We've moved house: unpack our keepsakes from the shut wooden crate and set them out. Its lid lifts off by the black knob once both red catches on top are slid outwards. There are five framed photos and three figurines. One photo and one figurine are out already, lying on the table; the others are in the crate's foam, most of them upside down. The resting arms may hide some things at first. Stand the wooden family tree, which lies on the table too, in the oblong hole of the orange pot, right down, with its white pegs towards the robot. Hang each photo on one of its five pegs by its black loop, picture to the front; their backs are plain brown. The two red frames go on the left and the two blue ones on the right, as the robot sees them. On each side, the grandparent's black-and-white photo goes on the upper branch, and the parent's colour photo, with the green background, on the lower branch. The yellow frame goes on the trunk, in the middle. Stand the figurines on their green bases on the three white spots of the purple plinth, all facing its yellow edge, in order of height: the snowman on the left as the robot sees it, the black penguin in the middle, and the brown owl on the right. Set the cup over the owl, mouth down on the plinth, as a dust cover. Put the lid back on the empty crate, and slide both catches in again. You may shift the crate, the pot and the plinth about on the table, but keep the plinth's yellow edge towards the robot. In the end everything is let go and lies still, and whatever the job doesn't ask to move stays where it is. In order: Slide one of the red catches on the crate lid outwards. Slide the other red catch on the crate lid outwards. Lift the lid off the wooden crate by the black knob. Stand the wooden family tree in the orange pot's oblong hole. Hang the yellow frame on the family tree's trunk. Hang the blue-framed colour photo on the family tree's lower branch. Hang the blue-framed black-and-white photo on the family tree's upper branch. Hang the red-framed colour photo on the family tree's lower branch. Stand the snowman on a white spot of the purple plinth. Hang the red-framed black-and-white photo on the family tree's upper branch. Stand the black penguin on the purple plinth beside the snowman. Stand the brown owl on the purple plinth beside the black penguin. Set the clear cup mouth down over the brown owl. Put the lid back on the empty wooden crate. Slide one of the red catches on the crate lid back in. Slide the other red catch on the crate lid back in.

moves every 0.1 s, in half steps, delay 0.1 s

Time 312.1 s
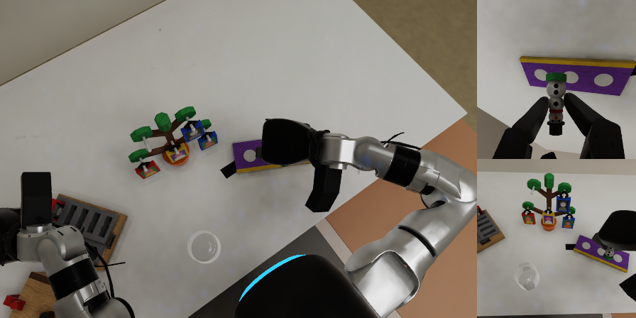C571 R518670315513584552402519493020e580629280 L396669279512594533405502530024e446634231

R423482517577480535500 L491504492497498505506
R427482515576482534500 L494500494497500505505
R446488511558486525500 L496502495495500504505
R464500508541490517500 L494500494495500504506
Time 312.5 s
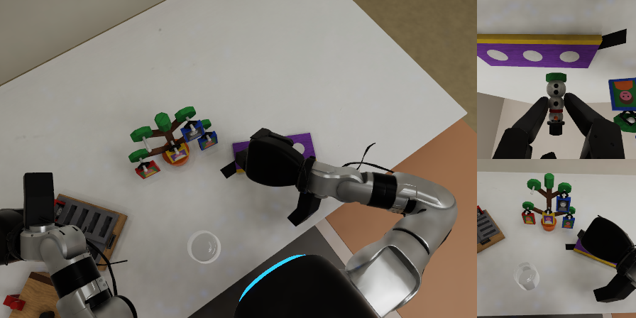C571 R506672317492559580401503488020e579642277 L395669279512594533404501530024e446634231

R480518506525494509500 L494500494496500502506
R485534502515496507500 L497500498499500502505
R490522501510496504500 L498500499499500502505
R491500499508496503500 L498498499499500502506
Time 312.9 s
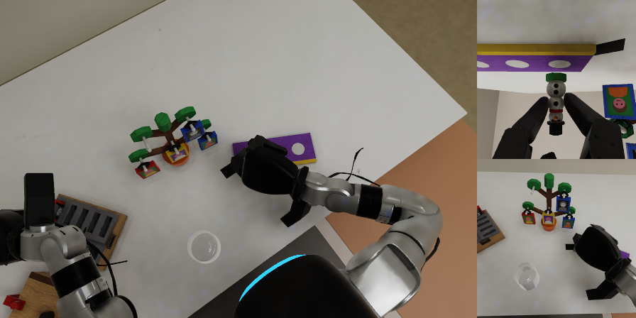C571 R505678318490553584401502487020e577648275 L395669278511594532404501529024e446634231

R489486498507496504500 L498498499500500500506
R489484498507496504500 L500500500500500500505
R489484498507498504500 L500500500500500500505
R489484498506498506500 L500498500500500500506
